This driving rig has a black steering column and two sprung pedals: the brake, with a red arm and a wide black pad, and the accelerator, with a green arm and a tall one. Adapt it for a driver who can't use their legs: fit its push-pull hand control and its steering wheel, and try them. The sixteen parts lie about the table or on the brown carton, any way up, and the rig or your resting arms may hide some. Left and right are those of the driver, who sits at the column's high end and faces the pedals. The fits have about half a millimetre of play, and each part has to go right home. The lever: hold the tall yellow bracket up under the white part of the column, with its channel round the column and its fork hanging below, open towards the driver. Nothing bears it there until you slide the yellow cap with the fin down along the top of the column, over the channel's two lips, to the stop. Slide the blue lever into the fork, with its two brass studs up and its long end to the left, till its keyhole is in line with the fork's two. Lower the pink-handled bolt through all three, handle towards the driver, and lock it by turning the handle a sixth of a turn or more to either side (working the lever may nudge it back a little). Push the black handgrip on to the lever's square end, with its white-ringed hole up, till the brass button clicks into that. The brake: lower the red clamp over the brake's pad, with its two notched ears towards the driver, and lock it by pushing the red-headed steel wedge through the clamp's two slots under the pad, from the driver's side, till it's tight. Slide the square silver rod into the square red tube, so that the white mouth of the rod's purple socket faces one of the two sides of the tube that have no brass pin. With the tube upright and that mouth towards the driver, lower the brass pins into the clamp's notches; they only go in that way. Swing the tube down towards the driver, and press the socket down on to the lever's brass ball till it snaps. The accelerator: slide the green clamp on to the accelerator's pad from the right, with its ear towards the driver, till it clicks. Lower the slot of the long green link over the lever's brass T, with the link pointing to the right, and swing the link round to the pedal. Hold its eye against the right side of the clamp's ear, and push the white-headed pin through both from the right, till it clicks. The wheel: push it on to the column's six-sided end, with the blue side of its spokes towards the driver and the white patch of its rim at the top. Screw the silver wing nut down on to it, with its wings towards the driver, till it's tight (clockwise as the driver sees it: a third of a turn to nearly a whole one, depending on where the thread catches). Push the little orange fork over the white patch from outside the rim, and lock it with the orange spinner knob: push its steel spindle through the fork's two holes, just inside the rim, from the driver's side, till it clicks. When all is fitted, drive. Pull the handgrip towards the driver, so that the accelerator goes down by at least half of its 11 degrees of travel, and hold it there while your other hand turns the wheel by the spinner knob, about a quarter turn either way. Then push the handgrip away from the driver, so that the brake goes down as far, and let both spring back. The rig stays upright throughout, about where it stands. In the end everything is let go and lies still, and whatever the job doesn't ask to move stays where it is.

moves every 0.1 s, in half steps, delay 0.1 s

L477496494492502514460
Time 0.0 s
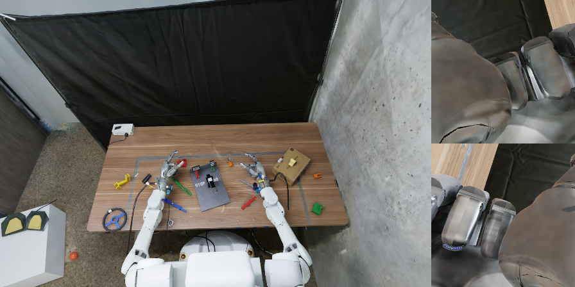C556 R532822436409498541464459416095e581794297 L443808432587483547462537584095e407791289

L455490488485504529460
L436478485484504537469
L438476483484506537488
L442482482482506536494
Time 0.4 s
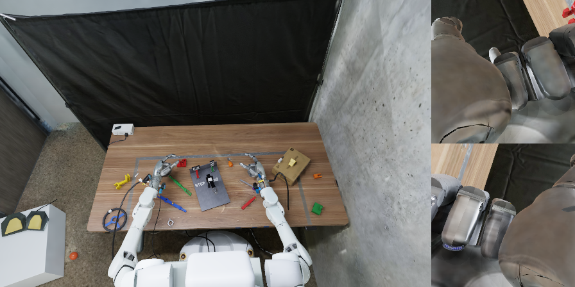C556 R532822436409498541464459416095e581794297 L435807430589504545457538582043e396784286

L442484482482506536500
L442486484484506535500
L440490485484506535500
L441492487482506536500
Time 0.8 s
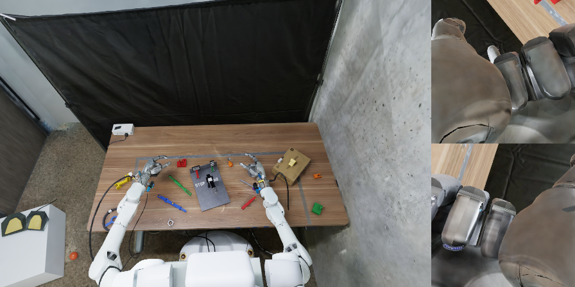C556 R532822436409498541464459416095e581794297 L423806427586531539451538578040e384772284

L441488488484506537500
L443490488484506537500
L443498488484506537500
L445506488482506536500
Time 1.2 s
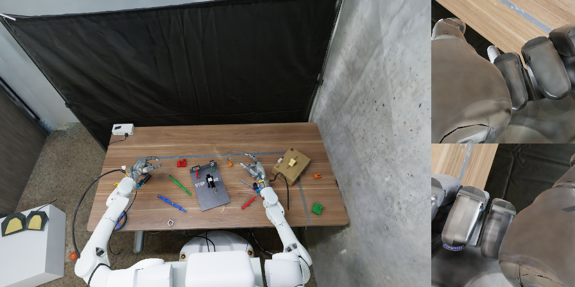C556 R532822436409498541464459416095e581794297 L411806423577557531445534576039e377759285

L445508486482506536500
L445508488484506535500
L445508488484506535500e495478519
L445510488482504536500e500486520
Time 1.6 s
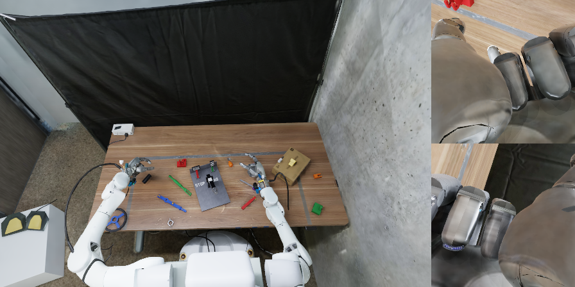C556 R532822436409498541464459416095e581794297 L399809420560577519440528574039e374751288

L449508489484504533500
L452508491484506533500
L447510489482506534500
L447512489482506534500
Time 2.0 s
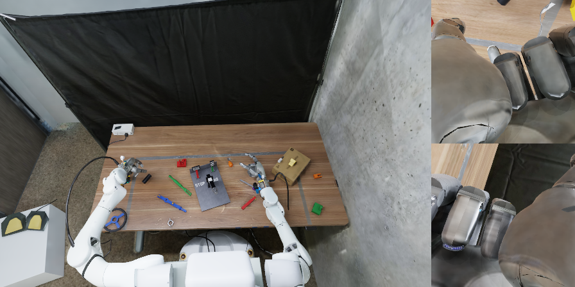C556 R532822436409498541464459416095e581794297 L388812417539592507436522573039e374748292

L443516490482504534500
L443522490484504533500e509508525
L447528489484504533500e511514524
L450536485482504534500
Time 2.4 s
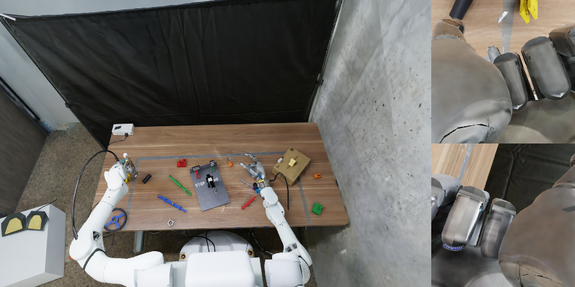C556 R532822436409498541464459416095e581794297 L376816415515599494434515573039e375747297

L450538485480506534500
L449540487481506532500
L449542487481504532500
L453542486483504532500
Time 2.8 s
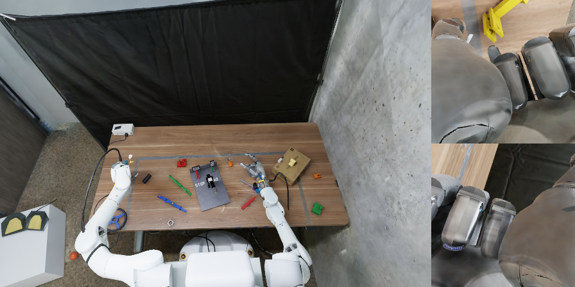C556 R532822436409498541464459416095e581794297 L365823412490598481434508574039e377749302

L461538489485504527500
L468532490488504521500
L482520493492502512500
L485516495494500509500
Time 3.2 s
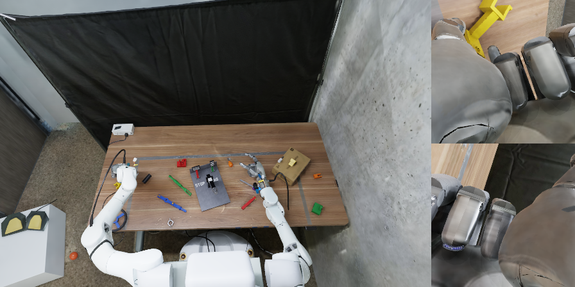C556 R532822436409498541464459416095e581794297 L357830409473592473435503576039e380752306

L483514497494502511500
L483516495494502509500
L487514494495500507500
L487510496495500507500
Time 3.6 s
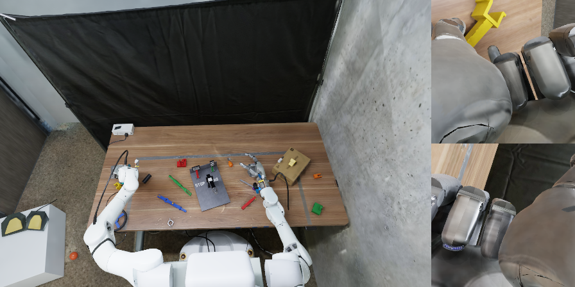C556 R532822436409498541464459416095e581794297 L354833409467589470435502576039e381753308

L489510498495502507500
L489510498495502507500
L489510496498500509500
L493506497
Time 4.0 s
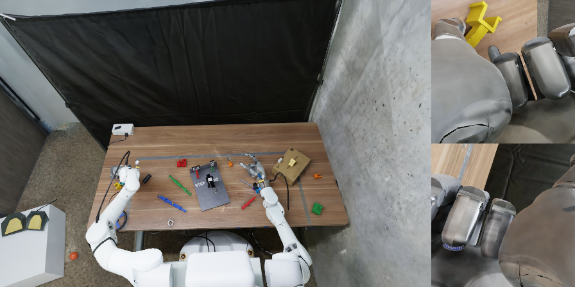C556 R532822436409498541464459416095e581794297 L352834408462587468436500577039e382754309

L497504496
hold
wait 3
L490516514498500500496
L485528527
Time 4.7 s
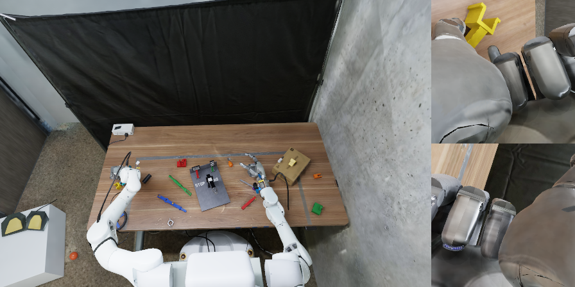C556 R532822436409498541464459416095e581794297 L351835408461586467436499576039e383755310

L487526531500498502500
L493524520
L498524511
L499524504
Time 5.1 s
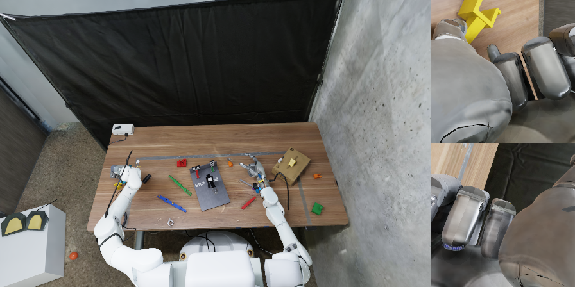C556 R532822436409498541464459416095e581794297 L348840413460586467435499576036e387758315

L500520502
L500516500
L502516500
L502516500
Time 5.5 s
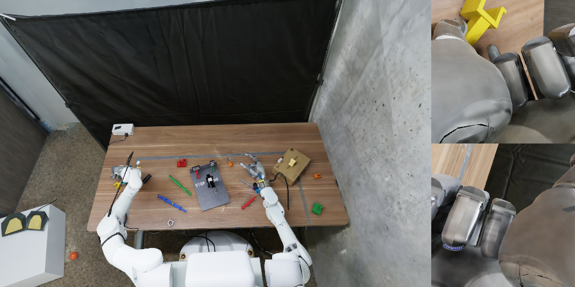C556 R532822436409498541464459416095e581794297 L348843413460585467435498576036e389759316

L502518498
L502516498
L502512498
L504506499
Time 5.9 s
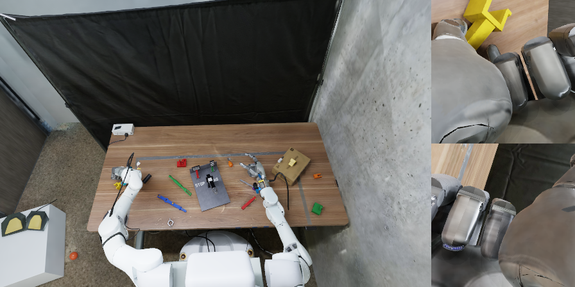C556 R532822436409498541464459416095e581794297 L348846413460585467435498576036e390760316

L504502501
L502502502
hold
hold
hold
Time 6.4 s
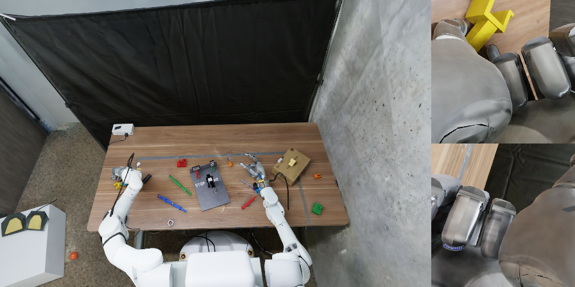C556 R532822436409498541464459416095e581794297 L348847413460585467435499576036e390760316

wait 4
L500500500500500500466
L500500500500500500466
L500500500500500500491
L500500500500500500492
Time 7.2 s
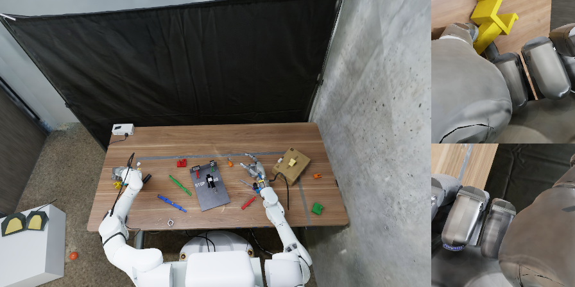C556 R532822436409498541464459416095e581794297 L348847413460586467435499576012e390760316

L500500500500500500492
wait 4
R514474497506498491460 L500486500
R528446495511498480460 L500474500
R536434495512498475481 L500466502
